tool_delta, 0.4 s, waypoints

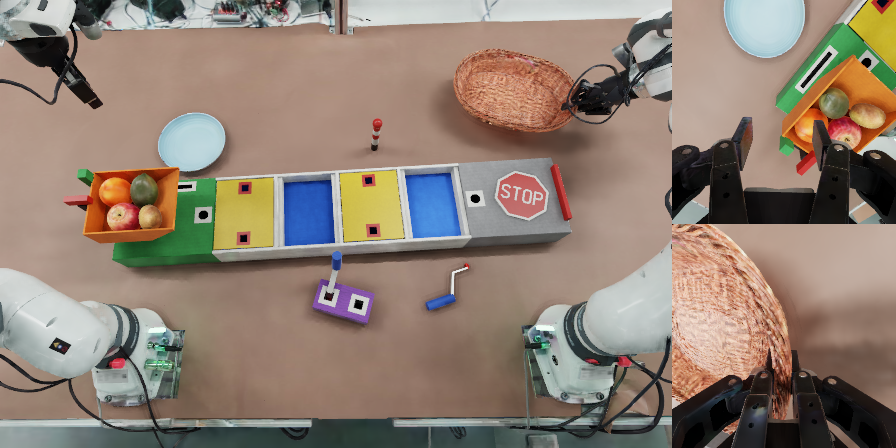R 629 950 685, -45 87 19, 81 49 -30, 12. L -506 645 513, 0 100 0, 66 0 -75, 50. Camera 1036, -2 94 34, 100 2 0

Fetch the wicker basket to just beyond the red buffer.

R524559459500496497488 L500500500500500500501
